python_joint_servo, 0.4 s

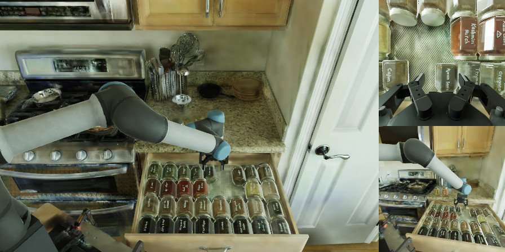R joints -206 0 38 -122 -98 125, 770 -259 -70, -16 -8 -98, -50 86 1, 74. Camera -99 -640 917, 68 40 -61, 51 -86 0
arm.servo_j([-3.587, -0.007, 0.670, -2.126, -1.712, 2.175])
arm.gripper.move(0.074)

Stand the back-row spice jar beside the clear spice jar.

arm.servo_j([-3.588, 0.096, 0.544, -2.106, -1.712, 2.174])
